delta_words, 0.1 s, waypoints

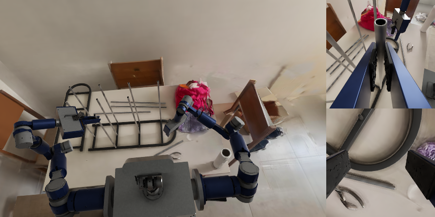R 27 1151 551, -16 99 6, 74 8 67, 73. L -356 816 462, 72 57 40, 49 0 -87, 9. Camera 1228, -2 84 54, 100 3 0

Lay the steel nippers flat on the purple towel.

R right 13 down 21 near 105 tipaway 3 ccw 36 tipright 4 close 1 L right 0 tipaway 0 close 9
